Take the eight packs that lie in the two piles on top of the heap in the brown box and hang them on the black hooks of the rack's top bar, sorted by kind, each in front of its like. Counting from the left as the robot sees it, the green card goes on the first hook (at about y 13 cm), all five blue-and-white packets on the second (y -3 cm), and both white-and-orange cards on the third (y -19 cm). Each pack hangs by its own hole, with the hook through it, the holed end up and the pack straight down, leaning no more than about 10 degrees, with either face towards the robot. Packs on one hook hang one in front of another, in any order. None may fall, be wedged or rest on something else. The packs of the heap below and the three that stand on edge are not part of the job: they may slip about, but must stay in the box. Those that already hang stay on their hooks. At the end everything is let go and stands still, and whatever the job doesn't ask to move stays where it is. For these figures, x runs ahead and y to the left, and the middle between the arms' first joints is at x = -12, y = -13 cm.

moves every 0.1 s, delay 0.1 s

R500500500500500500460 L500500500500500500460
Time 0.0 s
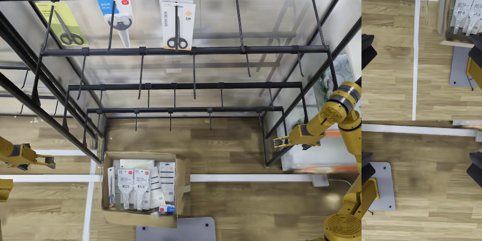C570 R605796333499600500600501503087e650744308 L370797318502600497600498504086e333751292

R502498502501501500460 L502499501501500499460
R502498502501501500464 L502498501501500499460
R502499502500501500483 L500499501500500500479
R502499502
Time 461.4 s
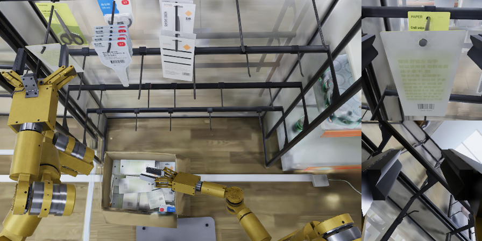C570 R463827318406520527467429437043e586790237 L420665368492517598600500509090e415701314

L501500494502500500500
L502499489505500501500
L502499486506500501500
L502500486505500501500
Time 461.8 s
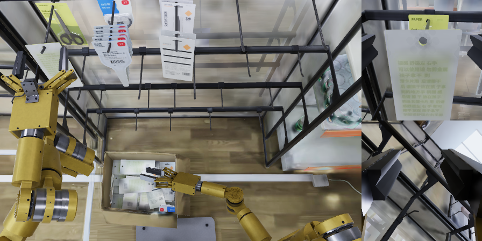C570 R463827318406520527467429437043e586790237 L420665364491512599600500509090e416703314

L503499486505500501500
L503499486506500500500
L504500488505501500500
L503501494502501501460
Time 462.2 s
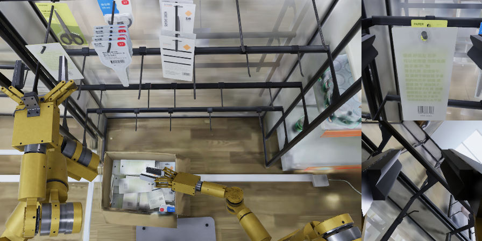C570 R463827318406520527467429437043e586790237 L421664358491503600600500509085e420705312

L502501499500500500460
L501500501500500500460
L500500501500500500474
L499501502500500500491
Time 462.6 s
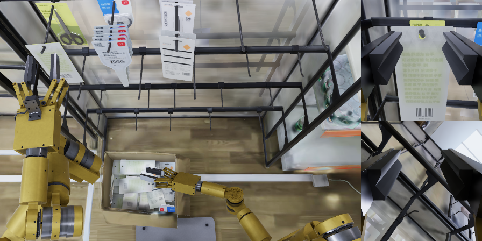C570 R463827318406520527467429437043e586790237 L421664358491503600600500509035e421707312

Le504505498
L500500505e503508499
L501501509
L499501511
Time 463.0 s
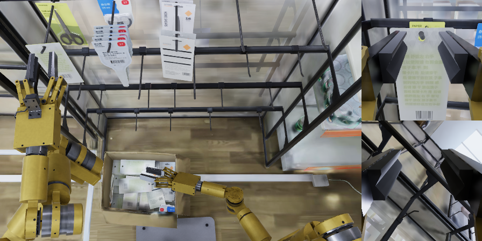C570 R463827318406520527467429437043e586790237 L421664361492502600600500508034e421709312

L498502512
L499502512
L499502511
L499501510
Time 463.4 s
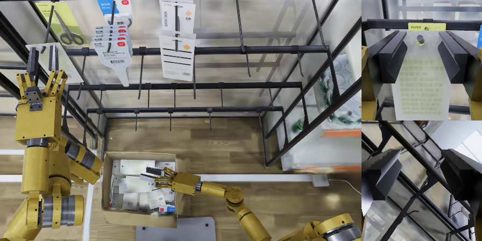C570 R463827318406520527467429437043e586790237 L421664365491503600600500509034e419712312

L498501508
L499499499
L500496492502500500500
L501493489
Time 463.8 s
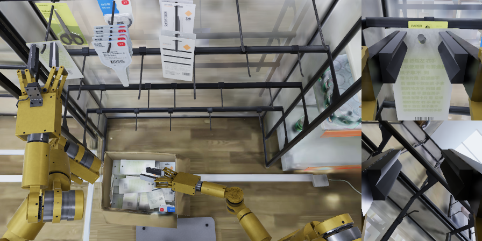C570 R463827318406520527467429437043e586790237 L421664365491502600600500509034e419712313

L501493489502500500500
L501493490
L501494491502500501500
L501496495
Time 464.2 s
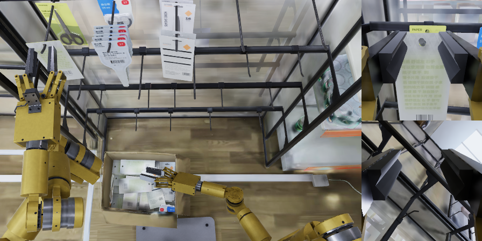C570 R463827318406520527467429437043e586790237 L421662361491500600600500509034e420709312

L502489485503500500500
L503480473506500500500
L504483481505500500500
L502493494
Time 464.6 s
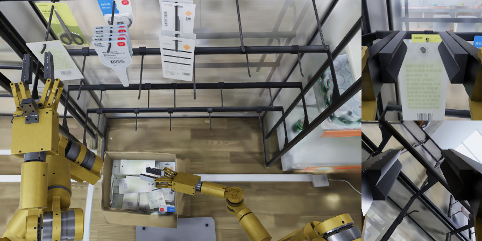C570 R463827318406520527467429437043e586790237 L422657354491495599600500509034e422705311

hold
hold
hold
hold
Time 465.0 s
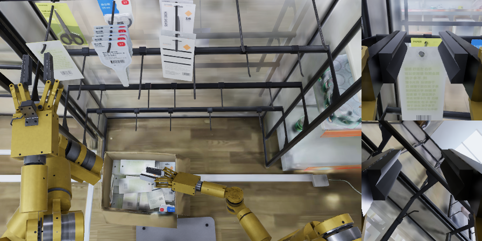C570 R463827318406520527467429437043e586790237 L422657354491495599600500509034e422704310

hold
hold
hold
hold
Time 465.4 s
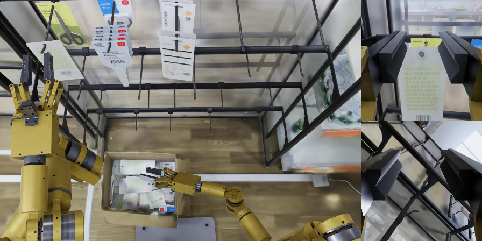C570 R463827318406520527467429437043e586790237 L422657354491495599600500509034e422704310

hold
hold
hold
hold
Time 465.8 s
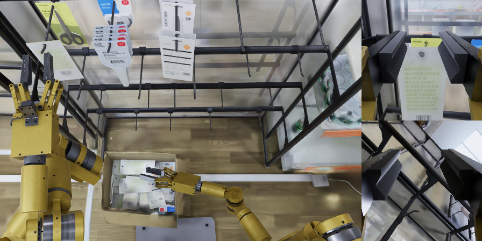C570 R463827318406520527467429437043e586790237 L422657354491495599600500509034e422704310

done
